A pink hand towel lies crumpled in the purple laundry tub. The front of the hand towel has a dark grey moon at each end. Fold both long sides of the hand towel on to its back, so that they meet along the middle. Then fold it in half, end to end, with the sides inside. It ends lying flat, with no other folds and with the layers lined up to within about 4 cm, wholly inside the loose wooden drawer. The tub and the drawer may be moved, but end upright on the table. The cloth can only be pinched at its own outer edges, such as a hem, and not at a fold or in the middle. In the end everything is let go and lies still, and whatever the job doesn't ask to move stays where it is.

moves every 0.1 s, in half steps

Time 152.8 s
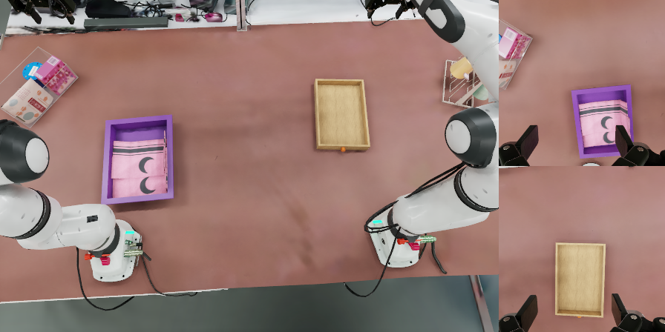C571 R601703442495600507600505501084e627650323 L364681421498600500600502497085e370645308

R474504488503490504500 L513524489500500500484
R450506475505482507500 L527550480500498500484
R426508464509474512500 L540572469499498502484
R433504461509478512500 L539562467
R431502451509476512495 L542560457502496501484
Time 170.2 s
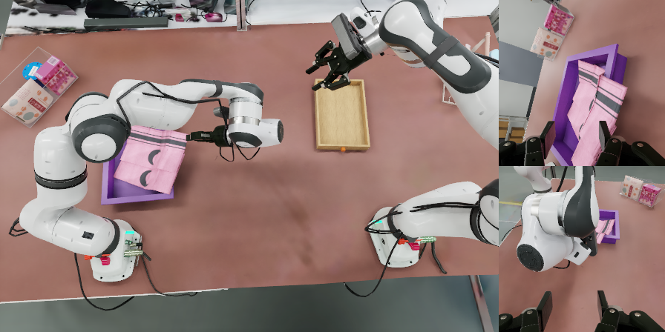C571 R542706388427566482476499597055e633646289 L444770371414548517551583524051e407674339

R504500497 L517594519484520525500
L514572519486514517500
R499496502 L514562521488514514500
R499496502 L513552523489512512500
R499496502 L511546522492512511500
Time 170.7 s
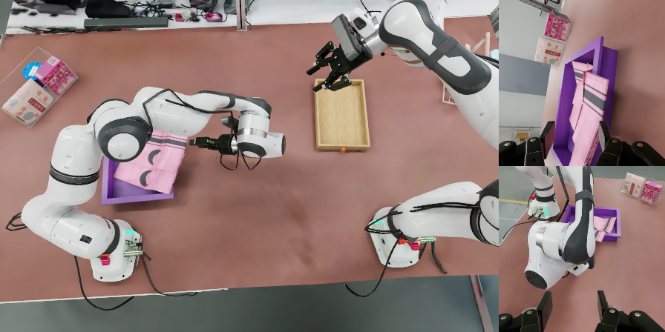C571 R543706387428567482476500597055e633646288 L444781370410539519542590515051e415685342

R498496504 L512544520492512511500
R498498504 L513542518492512510500
L513540518493512508500
L513538518493510508500
L511536517494510506500
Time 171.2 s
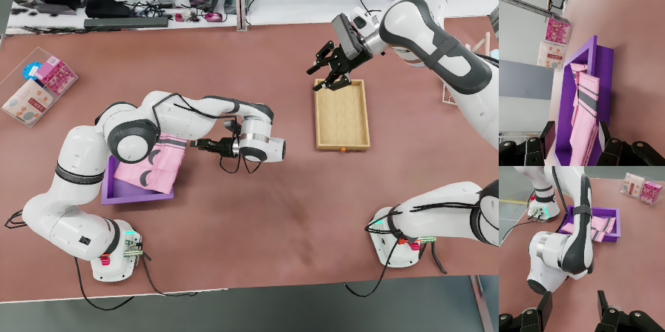C571 R542706388428567482476500597055e633646288 L444786371408534520537592511051e418690342

L511536517494510506500
L511532517494510506500
L513526518495510504500
L514522517496508503500
L514520517497508501500
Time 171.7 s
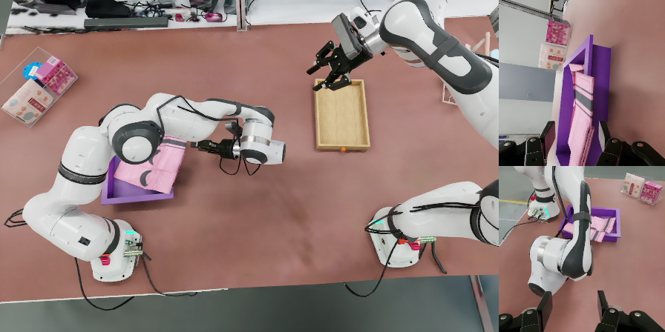C571 R543706388428567482476500597055e633646288 L444788371408533521535593510051e420692342

L513518518497508501500
L513518518497508501500
L511516513497506501500
L508514507
L504508502
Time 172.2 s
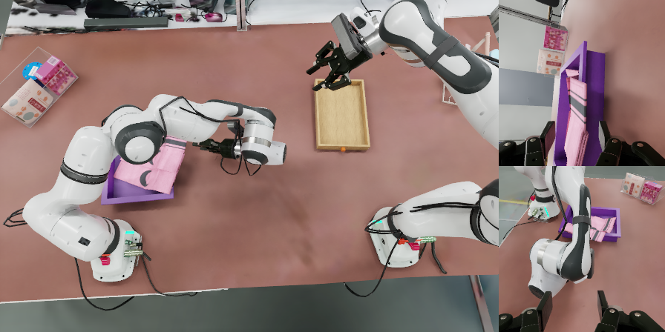C571 R542706388428567482476500597055e633646289 L445790373408532524535593507051e420694343

hold
hold
L500494500
L500494500
L500496500
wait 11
L472510510
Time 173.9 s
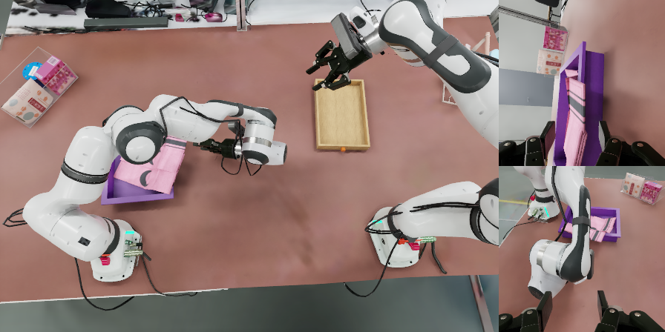C571 R542706388428567482476500597055e633646289 L445790373408532524535593507051e420695343

L449520518
L447522517
L442528518499500497494
L446528516500502496494
L458522511502502496494
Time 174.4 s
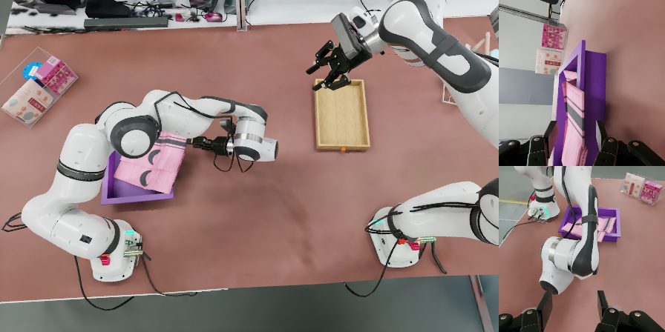C571 R542706388428567482476500597055e633646289 L438793376408532522534594506045e416694346

L461518508
L467514507
L469514506
L476512503
L478512502
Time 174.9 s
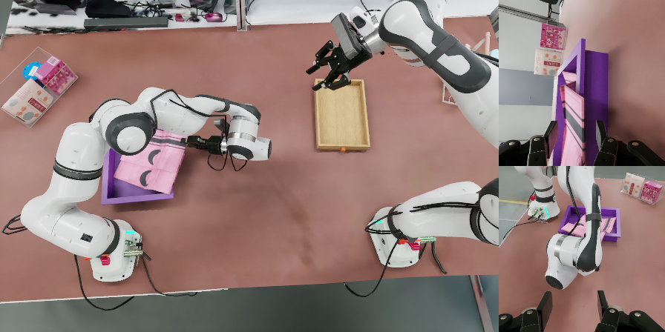C571 R542706388428567482476500597055e633646289 L431795378408532522534594505045e413692348

L480512503
L477514504505502496500
L477514504505502496500
L476514503
L481512501
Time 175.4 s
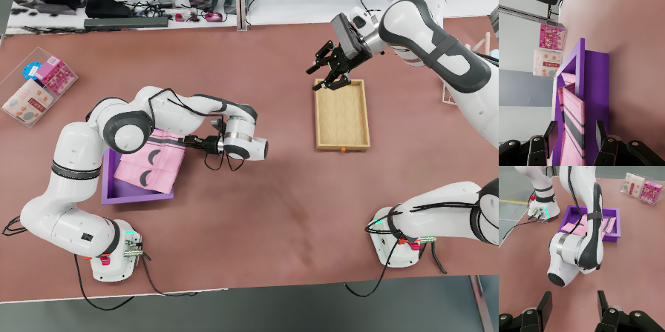C571 R542706388428567482476500597055e633646289 L428796379408532523534594505045e411691348

L487510499505500496500
L491508500505500496500
L494508499505500496460
L494508499505500496460
L495508497505500496460
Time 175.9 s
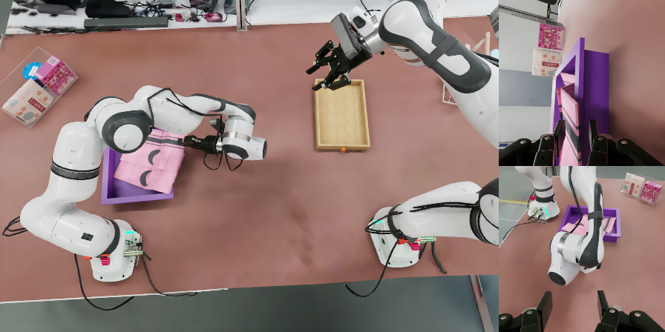C571 R542706388428567482476500597055e633646289 L428797379408532523534594506021e411691348

L495506497504500497472
L496502498503500499488
L499500497503500499488
L501500498500500500488
hold
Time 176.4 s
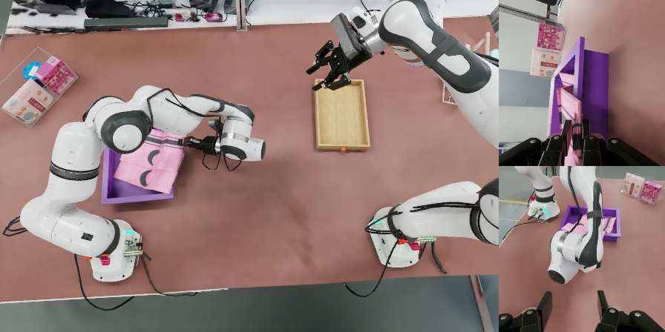C571 R542706388428567482476500597055e633646289 L427797379409533524535593507013e410690348

hold
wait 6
L498470499505496498490
L494440499509494496490
L492434498509492496490
L487414495512490495490
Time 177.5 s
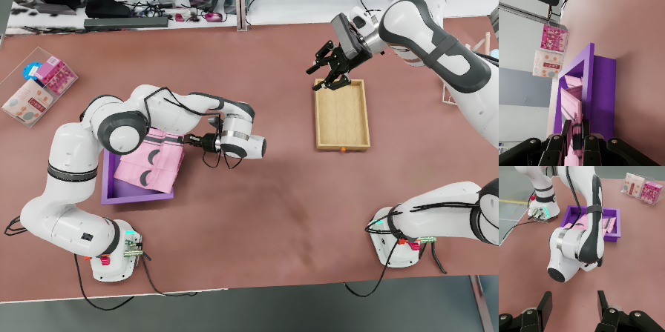C571 R542706388428567482476500597055e633646289 L428792380409533524537592510013e410686346

L480404491514488496490
L479418488512488495490
L475414487512486495490
L474410486512486495490
L476424485511486497490
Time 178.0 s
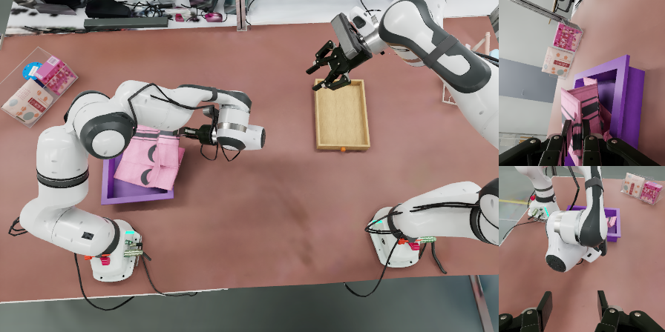C571 R542706388428567482476500597055e633646289 L426777381409535522539590519013e406675341

L475418487512486495490
L475412487514486496490
L476424485511488497490
L475416487514486496490
L473410487515486494490
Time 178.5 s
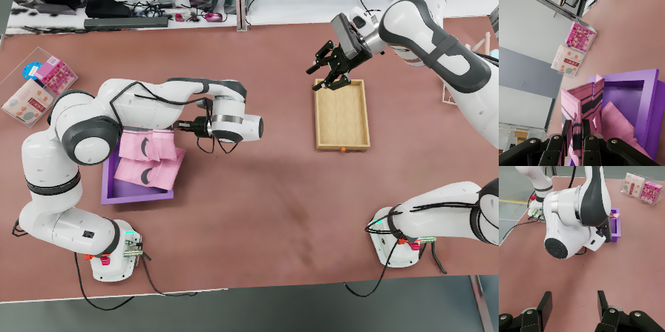C571 R542706388428567482476500597055e633646289 L424764382409535520540587527013e402667335

L473418487515486494490
L470412488517484493490
L468408487520482493490
L468408487523480492490
L466404488523480492490
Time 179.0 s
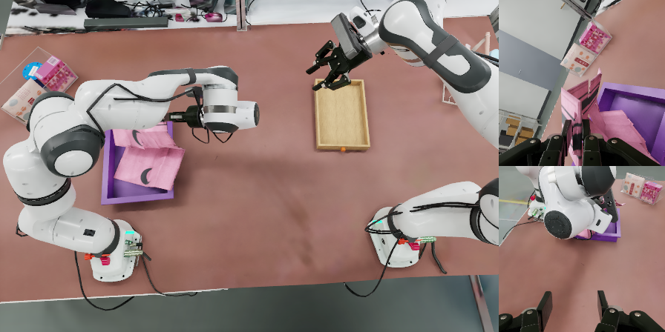C571 R542706388428567482476500597055e633646289 L421749382409538518542582540013e397659327

L465402490524478490490
L466404488523480492490
L466404488523478492490
L464404487524478493490
L466410488523478492490
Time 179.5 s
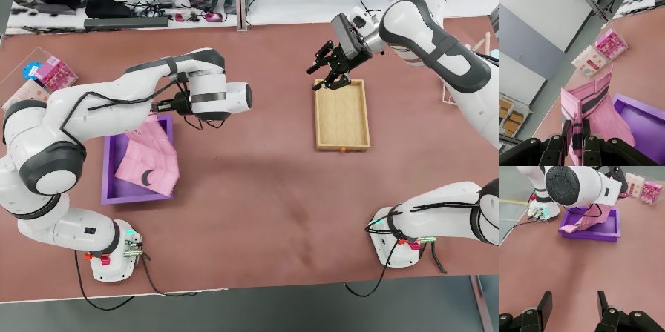C571 R542706388428567482476500597055e633646289 L416730383410540514541571558013e392651315

L465408490524478490490
L466406491524478490490
L465408492524478490490
R471508498500504500500 L467406493525478488490
R443514496500506500500 L467406493523476487490
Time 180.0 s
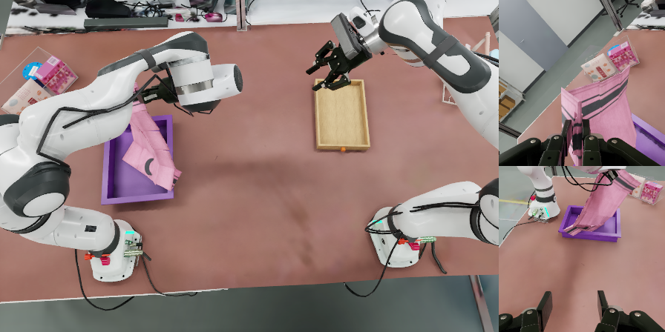C571 R542706388428567482475500597055e633646289 L410713383411543513538558572013e388646304

R415522497500510500500 L466404495523476487490
R418518500499510502500 L475426495517480489490
R407520504498512504500 L475428495517480489490
R401520510495514504500 L472426496517478489490
R389524515494516506500 L468418496520476488490
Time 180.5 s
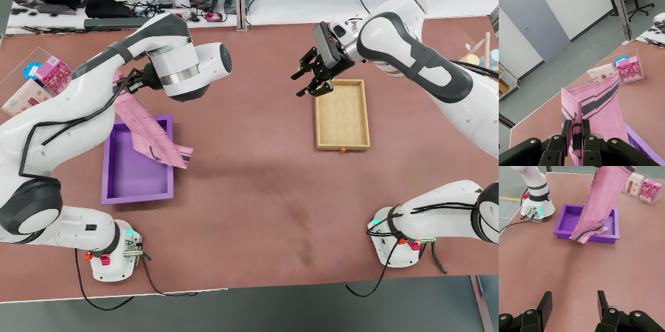C571 R530710385429569486478498598055e631646290 L405698384412546511534545582013e386644296

R405520514494514506500 L475434495516480488490
R401520514494512506500 L475432495517480486490
R398518515494514506500 L472426496518478487490
R384516516494514506500 L470418497521476486490
R400512516494512506500 L476434498517480489490
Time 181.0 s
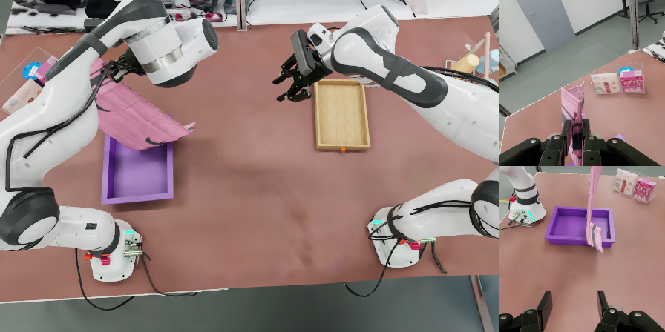C571 R516714384429569490483498599055e628646294 L400684385414550510529532590013e384643290

R394512515494512506500 L475432500516480488490
R390514517493514508500 L473428499517480489490
R381516517493516508500 L470420502517478489490
R397512514492514507500 L474434502515482490490
R395514513492512507500 L473428503515482490490
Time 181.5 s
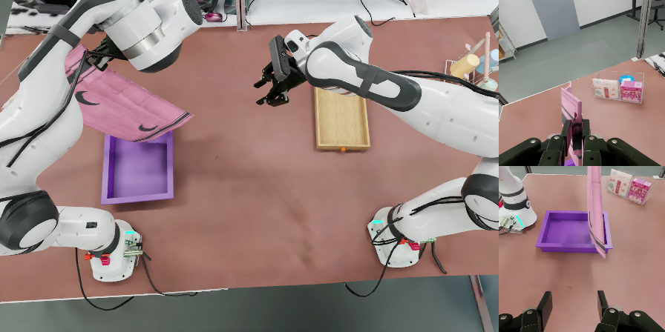C571 R501718384428569493488497599055e623646300 L395671385416554508522520595013e384643288

R391514516493514508500 L472424505516482491490
R382518515493514508500 L467412507518480492490
R399516513494512506500 L471428507515484494490
R397518514493512505500 L469422510516484495490
R396520516494512503500 L466418511518482496490
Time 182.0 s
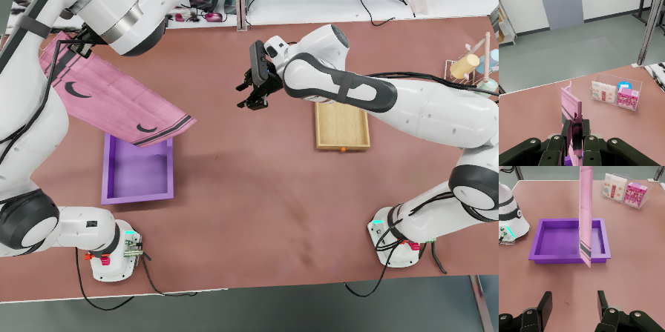C571 R487721383427568496493498600055e617648307 L391658385419558508516509598013e383643288

R390522517495514502500 L464412512521482495490
R401520514496512503500 L468426512516484495490
R407518515495510504500 L477452513508486498490
R418516517495510504500 L483476514503490499490
R425514516495510504500 L490492515499492502490
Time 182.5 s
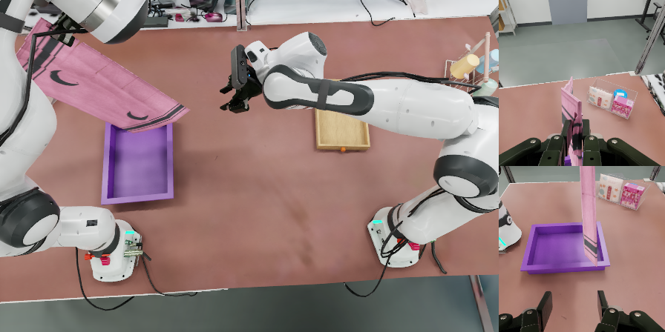C571 R474724383427568499497498600055e610650313 L388648385420560509511500599013e383643288

R432512515496510503500 L490498518499492502490
R438510514496508503500 L490498518499492502490
R443508512496508503500 L490498518499492502490
R449508513495508504500 L496500516
R451508514495508504500 L499502513
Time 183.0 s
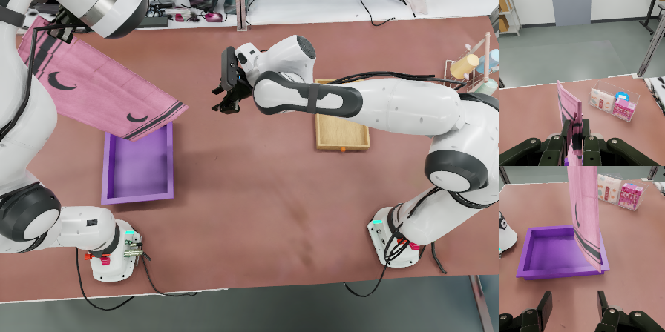C571 R469725383427568500499498600055e607652316 L386647386420559507509500600013e383643291

R454510513495508504500 L502500508
R452510513496508503500
R457508513496508503500 L502496496
R462506511496506503500 L501496494
R468504512495506504500 L499498493
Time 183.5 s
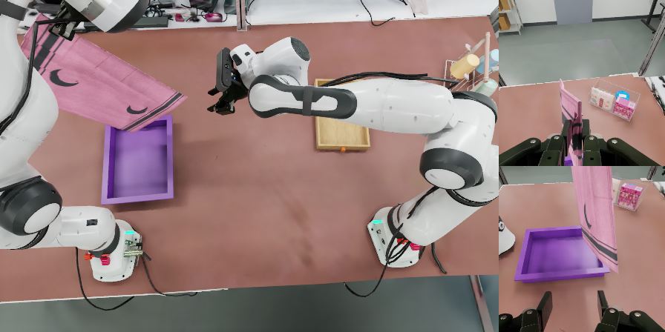C571 R465726383427568501500498600055e605653318 L387648387420560506507500600013e383644294

R473504515495506504500 L498498495
R474504513495506504500 L496500495
R474504513495506504500 L496500495
R476506510496504503500 L496500495
R483504507 L496500495
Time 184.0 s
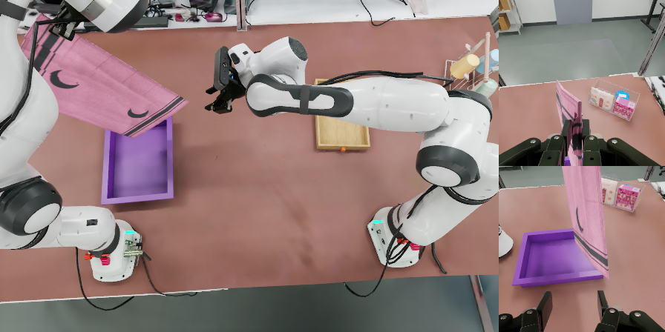C571 R463726385426567501502500600055e604654320 L387647387420560506508500600013e383644294

R489502503 L496500495
L496500495
L497502496
R505496498 L496502498
R505498498 L496502498
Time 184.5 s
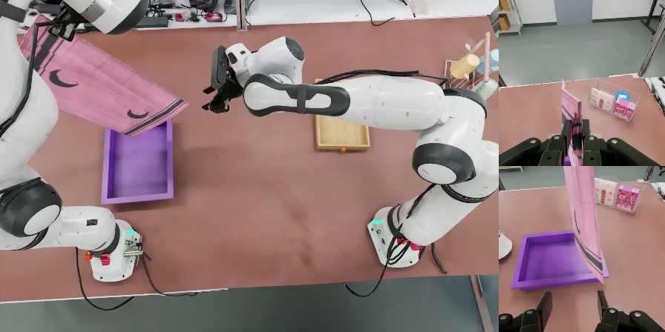C571 R461727385426567501502500600055e602655321 L387647387420559506507500600013e383644293

R507500499
R507500499
R505500498
R507500499 L503500504
R505500498 L503500504
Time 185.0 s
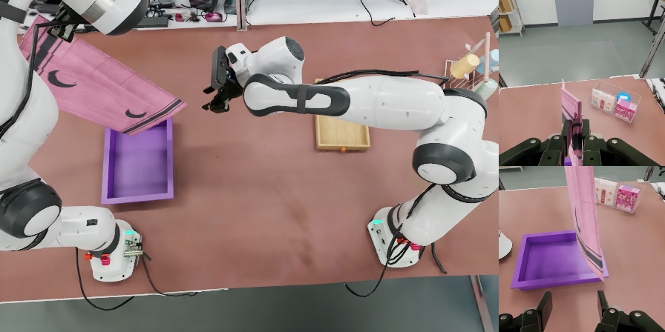C571 R461727385426567501502500600055e602655321 L387647386419559506507500600013e383643293

R506500497 L503502504
R506500497 L503502504
R506500497
R506500497
R506500497
